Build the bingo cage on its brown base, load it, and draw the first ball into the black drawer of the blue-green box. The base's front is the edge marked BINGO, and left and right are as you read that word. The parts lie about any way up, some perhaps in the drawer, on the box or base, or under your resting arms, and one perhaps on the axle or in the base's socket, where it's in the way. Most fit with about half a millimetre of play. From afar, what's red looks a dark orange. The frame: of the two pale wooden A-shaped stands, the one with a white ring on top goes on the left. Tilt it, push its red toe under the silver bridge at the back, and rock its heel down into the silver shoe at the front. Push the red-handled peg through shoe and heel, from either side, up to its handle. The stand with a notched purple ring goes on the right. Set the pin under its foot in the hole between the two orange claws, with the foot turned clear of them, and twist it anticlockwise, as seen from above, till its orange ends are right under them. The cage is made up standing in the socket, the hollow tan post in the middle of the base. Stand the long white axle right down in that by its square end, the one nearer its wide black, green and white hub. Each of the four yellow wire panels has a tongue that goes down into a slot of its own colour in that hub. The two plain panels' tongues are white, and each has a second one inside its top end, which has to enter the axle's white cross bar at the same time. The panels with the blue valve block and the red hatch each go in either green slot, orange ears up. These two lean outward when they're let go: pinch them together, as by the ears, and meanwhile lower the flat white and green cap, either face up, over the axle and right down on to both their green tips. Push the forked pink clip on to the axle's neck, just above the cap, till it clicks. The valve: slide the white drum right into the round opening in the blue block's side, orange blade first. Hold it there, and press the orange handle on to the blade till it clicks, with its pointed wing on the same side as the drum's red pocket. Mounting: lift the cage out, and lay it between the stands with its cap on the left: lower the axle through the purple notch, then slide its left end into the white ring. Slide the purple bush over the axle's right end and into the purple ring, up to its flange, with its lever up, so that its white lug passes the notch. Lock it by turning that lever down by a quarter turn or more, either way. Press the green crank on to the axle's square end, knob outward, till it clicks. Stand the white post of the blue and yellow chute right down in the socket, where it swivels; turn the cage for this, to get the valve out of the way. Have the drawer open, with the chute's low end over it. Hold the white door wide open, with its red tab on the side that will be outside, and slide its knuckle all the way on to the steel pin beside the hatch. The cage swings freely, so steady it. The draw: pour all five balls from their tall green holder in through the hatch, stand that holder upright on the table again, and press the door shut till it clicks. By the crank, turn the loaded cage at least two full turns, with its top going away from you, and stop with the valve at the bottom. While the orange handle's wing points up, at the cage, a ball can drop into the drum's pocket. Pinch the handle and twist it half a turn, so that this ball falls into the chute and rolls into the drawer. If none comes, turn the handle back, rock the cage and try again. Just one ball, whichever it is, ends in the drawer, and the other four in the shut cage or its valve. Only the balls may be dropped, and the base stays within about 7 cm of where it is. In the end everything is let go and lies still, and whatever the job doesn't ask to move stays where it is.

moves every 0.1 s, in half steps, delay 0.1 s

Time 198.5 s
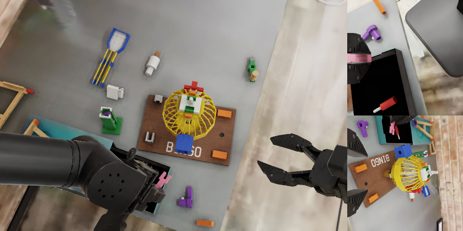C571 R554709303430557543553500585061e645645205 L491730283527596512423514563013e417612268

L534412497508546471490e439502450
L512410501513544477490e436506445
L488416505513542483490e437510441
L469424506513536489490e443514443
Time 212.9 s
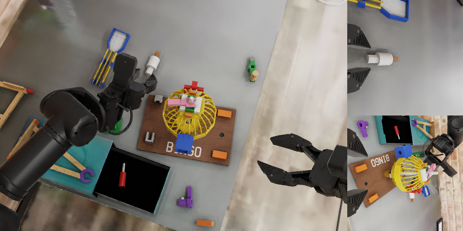C571 R554709303430557543553500585061e645645205 L480743368522571566593505463036e410685262

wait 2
L503504505
L504508507498500501500
L504508507
L502506507
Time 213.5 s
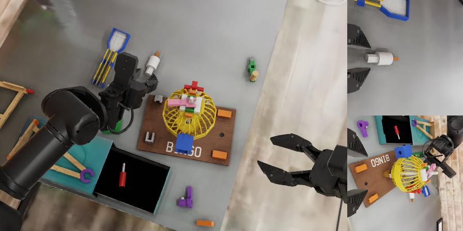C571 R554709303430557543553500585061e645645205 L480744369522572566593505463036e411685263

L502508507498500501500
L504510507
L504506507
L500508506
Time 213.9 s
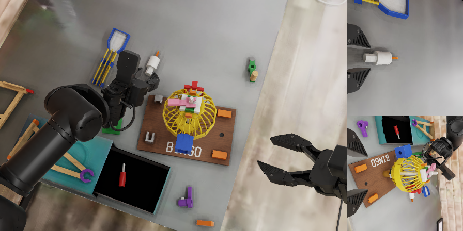C571 R554709303430557543553500585061e645645205 L481745370522573565593505463036e413685264

L500506506
L502506507
L503506505
L503506505
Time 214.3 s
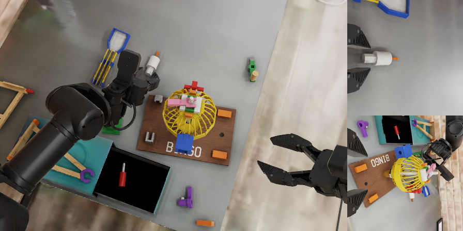C571 R554709303430557543553500585061e645645205 L481747372522573565593505463036e414686265

L500506506
L502506507
L501508504
L501510502
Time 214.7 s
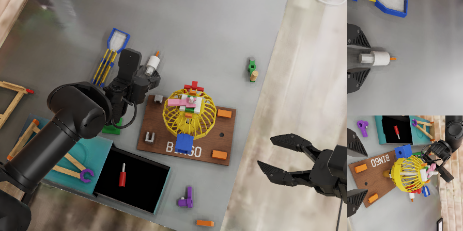C571 R554709303430557543553500585061e645645205 L482747373522573565593505463036e415686265

L499510502
L501508504
L501504504
hold
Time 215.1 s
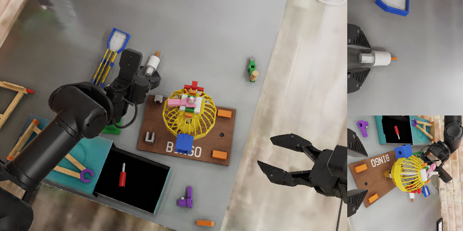C571 R554709303430557543553500585061e645645205 L482749373522573565593505463036e416686266

hold
hold
hold
L500500500499500502464
L500500500499500502464
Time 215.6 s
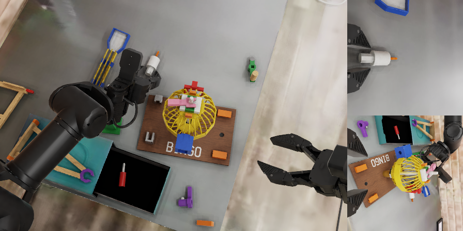C571 R554709303430557543553500585061e645645205 L482749374522573565593505463031e416686266

L500500500500500500474
L498502499500500500483
L498502499500500500483
L498502499500500500483
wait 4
L500488500e498496501
L500464500e493488504
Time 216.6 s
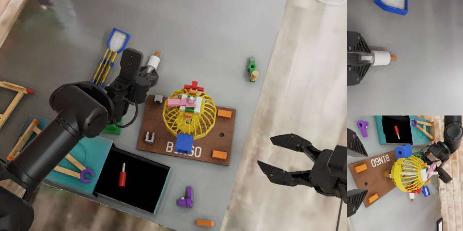C571 R554709303430557543553500585061e645645205 L482749374522573565593505463017e416686266

L500454500e492484506
L500464506e495490505
L501488502
hold
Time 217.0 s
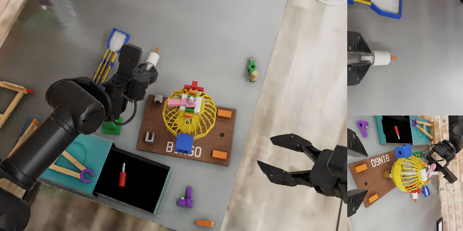C571 R554709303430557543553500585061e645645205 L482743374522573564593506463017e415684266

L502496501
L502496501
L502496501
L502496501
L502496501
hold
L494498500503500503490e497502495
L476496496511500507490e484512481
L456490488521500514490e467522460
L443478480532500521490e456526442
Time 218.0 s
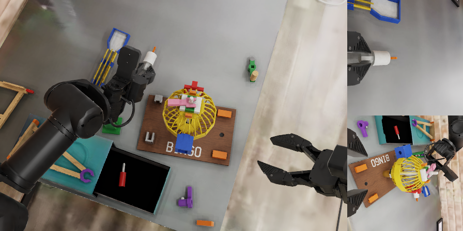C571 R554709303430557543553500585061e645645205 L478742373518570569592512463018e413685263

L443458472537502523490e449524430
L448438463541504524490e448518424
L457422459541504524490e450510424
L475418456538506521490e458504435
